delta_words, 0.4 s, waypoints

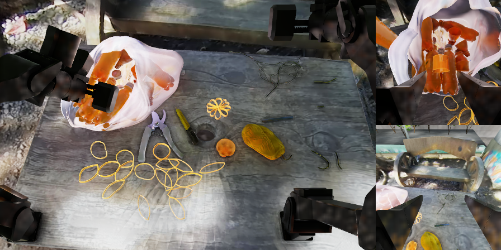R 241 425 487, -2 62 78, 100 1 2, 86. L -239 605 438, 18 86 48, 94 -1 -34, 59. Camera 718, 0 87 50, 100 0 0

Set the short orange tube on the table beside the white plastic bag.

L right 7 down 44 away 25 ccw 3 open 5
